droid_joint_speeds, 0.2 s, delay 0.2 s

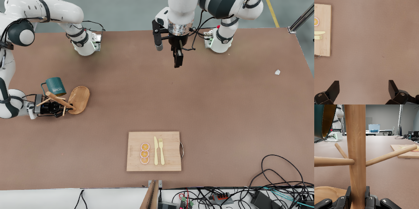R joints -22 51 -8 -97 58 80 -156, 510 -542 69, -11 96 -24, 99 12 -1, 26. L joints -23 5 -24 -91 3 96 37, 417 115 433, 0 0 -100, -100 -10 0, 90. Camera 869 34 1040, -35 -1 -94, 2 100 -2

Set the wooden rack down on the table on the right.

[0.00, -0.01, 0.00, -0.01, 0.00, -0.01, 0.00, 0.30, 0.00, 0.00, 0.00, 0.00, 0.00, 0.00, 0.00, 0.00]
